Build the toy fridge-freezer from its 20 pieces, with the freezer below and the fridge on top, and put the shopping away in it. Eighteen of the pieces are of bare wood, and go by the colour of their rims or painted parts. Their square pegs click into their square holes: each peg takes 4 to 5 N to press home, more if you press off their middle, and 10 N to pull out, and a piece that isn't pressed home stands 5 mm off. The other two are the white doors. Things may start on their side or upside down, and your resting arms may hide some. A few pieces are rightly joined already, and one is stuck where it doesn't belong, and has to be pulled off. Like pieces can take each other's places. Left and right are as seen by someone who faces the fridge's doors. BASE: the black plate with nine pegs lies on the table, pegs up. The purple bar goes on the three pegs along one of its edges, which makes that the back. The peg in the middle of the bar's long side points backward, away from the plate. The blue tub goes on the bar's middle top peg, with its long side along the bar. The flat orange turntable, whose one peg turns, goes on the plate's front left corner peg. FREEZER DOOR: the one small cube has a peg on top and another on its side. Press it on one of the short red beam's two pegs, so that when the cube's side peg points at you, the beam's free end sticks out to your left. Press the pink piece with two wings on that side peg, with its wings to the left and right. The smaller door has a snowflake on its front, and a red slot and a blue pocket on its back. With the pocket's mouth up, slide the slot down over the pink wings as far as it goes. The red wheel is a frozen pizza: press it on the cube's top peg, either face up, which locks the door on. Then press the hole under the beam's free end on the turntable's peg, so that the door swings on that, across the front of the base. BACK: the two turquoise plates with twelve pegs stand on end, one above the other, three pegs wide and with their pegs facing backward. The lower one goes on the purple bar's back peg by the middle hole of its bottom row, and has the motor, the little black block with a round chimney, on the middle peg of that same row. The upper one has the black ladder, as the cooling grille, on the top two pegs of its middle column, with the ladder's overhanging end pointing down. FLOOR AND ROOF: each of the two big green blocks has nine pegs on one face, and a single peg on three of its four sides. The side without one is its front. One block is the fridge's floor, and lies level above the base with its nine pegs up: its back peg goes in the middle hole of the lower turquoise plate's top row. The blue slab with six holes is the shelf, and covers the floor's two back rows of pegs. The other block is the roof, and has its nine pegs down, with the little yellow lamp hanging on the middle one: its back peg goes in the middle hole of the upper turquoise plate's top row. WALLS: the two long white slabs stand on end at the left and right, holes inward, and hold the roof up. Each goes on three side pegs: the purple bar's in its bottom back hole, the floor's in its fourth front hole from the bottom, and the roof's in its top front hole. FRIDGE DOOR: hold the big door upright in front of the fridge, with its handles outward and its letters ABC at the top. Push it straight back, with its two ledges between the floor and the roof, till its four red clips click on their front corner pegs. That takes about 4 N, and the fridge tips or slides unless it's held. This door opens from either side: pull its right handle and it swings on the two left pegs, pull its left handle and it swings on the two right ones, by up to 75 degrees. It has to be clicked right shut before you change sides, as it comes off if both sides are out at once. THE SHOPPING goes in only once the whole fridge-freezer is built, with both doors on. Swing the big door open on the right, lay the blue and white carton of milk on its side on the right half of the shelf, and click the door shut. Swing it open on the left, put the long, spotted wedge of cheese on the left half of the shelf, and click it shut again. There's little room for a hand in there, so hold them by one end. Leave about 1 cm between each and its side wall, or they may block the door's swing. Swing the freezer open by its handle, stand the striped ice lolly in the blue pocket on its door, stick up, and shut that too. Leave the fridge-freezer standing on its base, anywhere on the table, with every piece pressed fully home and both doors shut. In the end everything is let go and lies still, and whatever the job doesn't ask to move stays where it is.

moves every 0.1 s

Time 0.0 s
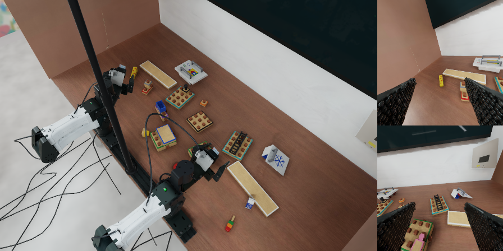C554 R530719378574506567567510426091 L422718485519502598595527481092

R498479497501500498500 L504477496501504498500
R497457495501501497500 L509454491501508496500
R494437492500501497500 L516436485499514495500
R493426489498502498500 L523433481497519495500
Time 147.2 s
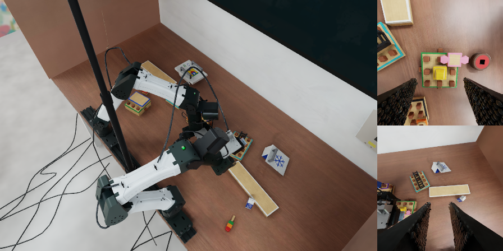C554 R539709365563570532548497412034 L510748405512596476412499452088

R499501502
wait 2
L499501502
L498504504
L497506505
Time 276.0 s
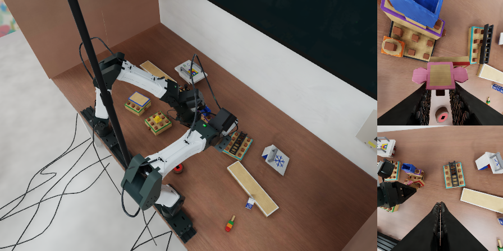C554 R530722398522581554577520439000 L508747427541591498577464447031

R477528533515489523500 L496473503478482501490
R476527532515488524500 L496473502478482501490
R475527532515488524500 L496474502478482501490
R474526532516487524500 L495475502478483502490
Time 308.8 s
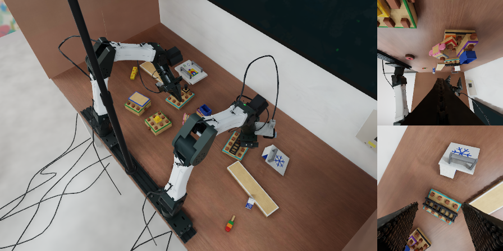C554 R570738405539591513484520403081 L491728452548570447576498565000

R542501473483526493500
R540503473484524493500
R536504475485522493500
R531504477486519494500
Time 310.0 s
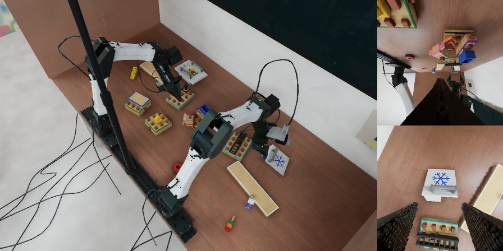C554 R585742397543588481457502410081 L490728452548570448575497566000

R511508489496504498500 L496507498
R510506490496503498500 L496507497499500503500
R509505491496503498500 L496507497499500503500
R508504492497503498500 L496507498
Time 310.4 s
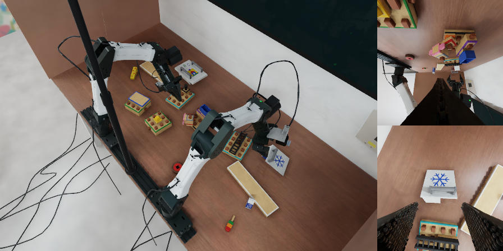C554 R585743396543588480456501410081 L490728452548570448576497565000

R508504492497503498500 L497507498
R508504492497503498500 L497507498
R508504492497503498500 L497507498
R508504492497503498500 L497507498
R508504492497503498500 L497507498
R507504493497502498500 L497507498
R505502496 L497506498
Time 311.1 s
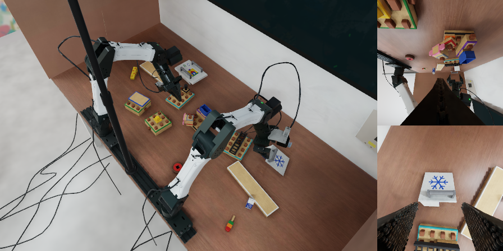C554 R587744395544587478454500411081 L490728452548570448575497566000

R502500498 L497506498
L498505498
L498504498
L498504498
L498504498
L498504498
L498504498
L499504498
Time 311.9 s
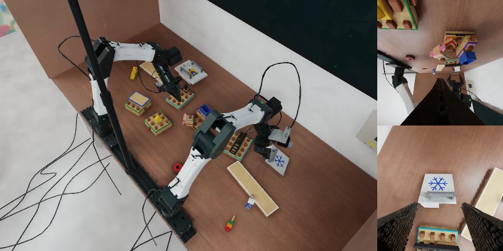C554 R587744394545586477454500411081 L490729452548571448575498566000

L499504498
L499503499
L499503499
L499503499
L499503499
L499503498
L499503499
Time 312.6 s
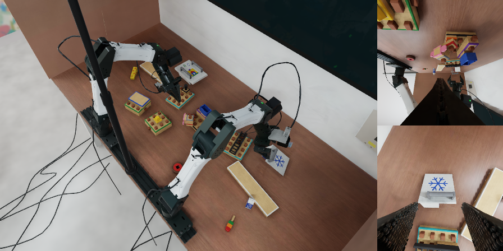C554 R587744394545586477454500411082 L490729452547571447575498566000

L500502499
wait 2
R499509496499500501500
R498517493499501502500
R496518492498501503500
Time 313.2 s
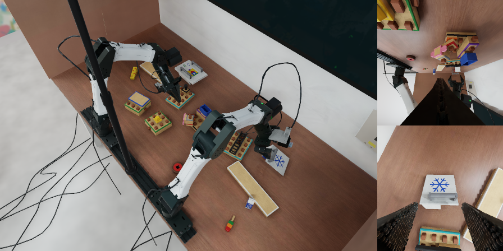C554 R588745394546586478454502411082 L489729452547571447575498566000

R497521490497500504500
R500520492498500503500
R499517492498500503500
R498517492498499504500
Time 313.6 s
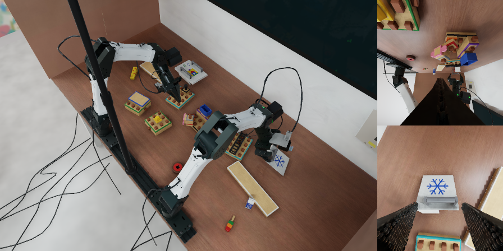C554 R590748393545586477452501412082 L489729452547571447575498566000

R498516494498499503500
R497515495498499503500
R496515494498499504500
R496515494498498504500
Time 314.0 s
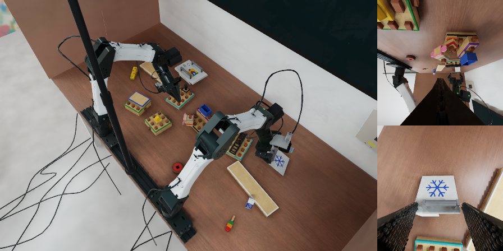C554 R591751392545586477452501412082 L489729452547571447575498566000

R499511496499498503500
R499508498499498502500
R498506499
R497506499
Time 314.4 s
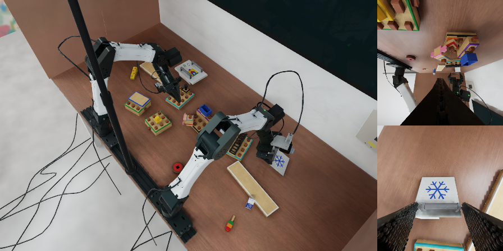C554 R592751392546586477452502412082 L489729452547571447575499566000

R497506499
R496506499
R496506498
R496506499
R496506498
R496506498
R496506498
R496506498
R496506498
R496506498
R496506498
R496506498
R496506498
R496506498
R496505499
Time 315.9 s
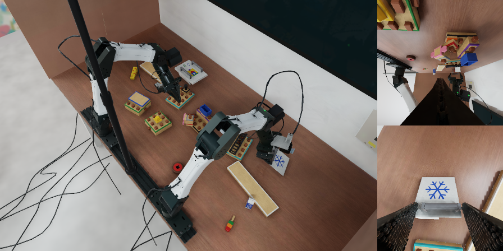C554 R592751392546586477453501412082 L489729452547571447575499566000

R497505499
R497505499
R497505499
R497504499
R497504499
R497504499
R497504499
R497503500
R498502500
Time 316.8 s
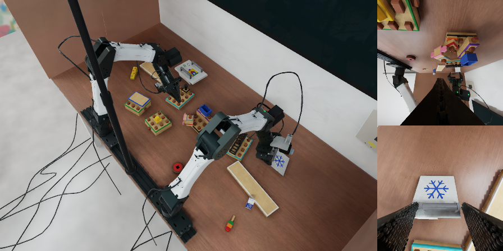C554 R591752392545586476454500411082 L489729452547571447575499566000

hold
hold
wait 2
R499500502500500500460
R498500503500500500460
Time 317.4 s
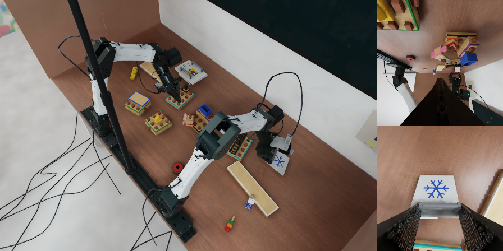C554 R591753392545586477454500411062 L489729452547571447575499566000

R498500503500500500460
R499499503500500500460
R499500503500500500460
R499500503
R498500503
R499500503
R499500503
R499500503
R499499503
R499499503
R499499503
R499499503
R499500503
R499500503
R499499503
R499499503
R499500503
R499499503
R499499503
R499500503
R499499503
R499499503
R499499503
R499499503
R499499503
R501484505501500498490 L496497502506505499500
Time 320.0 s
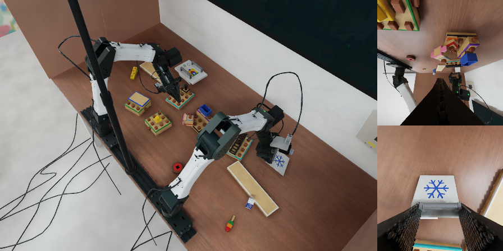C554 R591753392545586477454500411063 L489729452547571447576499565000

R503470506502499497490 L492495504511510499500
R505469507503499496490 L494494506512510497500
R504461512502497493490 L497489511517513494500
R500453514499495492490 L496485512520515493500
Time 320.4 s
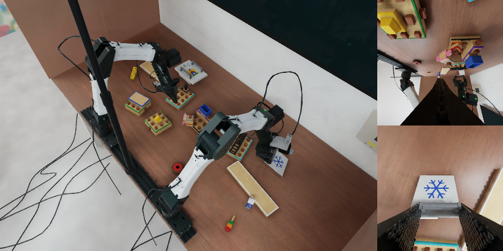C554 R589752391542587475454496411063 L485730451540576448581497558000

R491452516494491490490 L494483514523518493500
R486450521490487486490 L493481515525519492500
R481450521487484484490 L493479515527520491500
R478454515485484484490 L493477515527521490500
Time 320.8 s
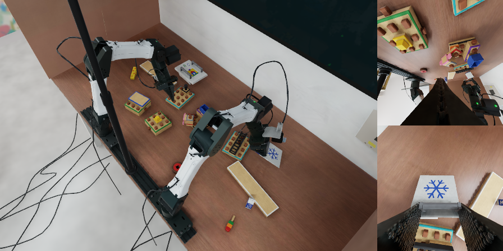C554 R582746397550582472468488406063 L481729454533583456589487543000

R480458512484484484490 L492477515527521491500
R482458512484485483490 L492477515527521492500
R481458513484485483490 L491478515527521493500
R481457513484485483490 L490479515527521493500
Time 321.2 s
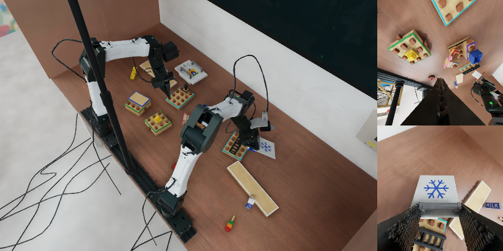C554 R573742403562572469484473405063 L477726456530590468595477522000

R481457513485485483490 L489480514526521493500
R481457513485484483490 L487482513526521494500
R480457513485484483490 L486484512525521496500
R479458513484484483490 L485486511525521497500
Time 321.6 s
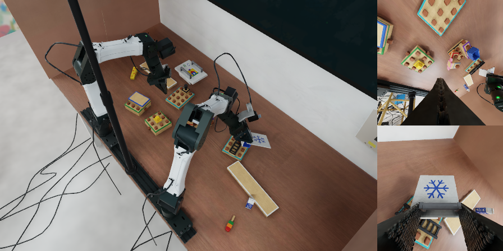C554 R565737408575560471499458409063 L474722459529594482595470498000

R479458514485485483490 L485486512525521497500
R479459514485485483490 L486485512525521497500
R478459514485485483490 L487484513526521496500
R478459513485485484490 L488484514526521496500
